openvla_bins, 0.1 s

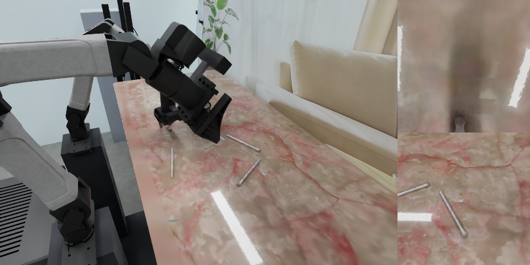R 22 -3 543, 68 40 62, 39 51 -76, 74. L -145 -36 973, -2 83 56, -84 29 -46, 37. Camera 530, 0 -83 -56

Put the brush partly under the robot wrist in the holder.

128 128 128 128 128 128 130 129 128 129 130 129 127 0
